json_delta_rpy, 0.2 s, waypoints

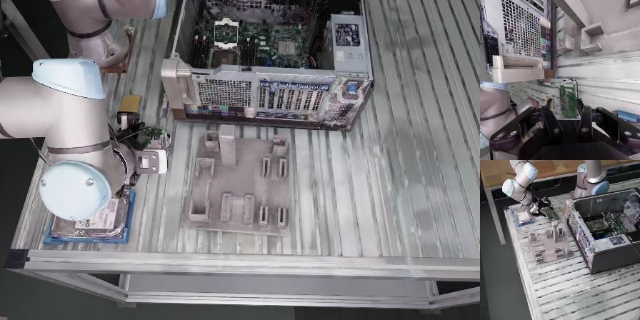R 320 167 74, -67 -3 -74, 74 -2 -67, 59. Camera 682 388 700, -46 -1 -89, -3 100 0

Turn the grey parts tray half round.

{"arm": {"position": {"x": -6.7, "y": 1.4, "z": 14.4}, "rotation": {"roll": -2.8, "pitch": -10.1, "yaw": 0.8}, "grip": 0.67}}
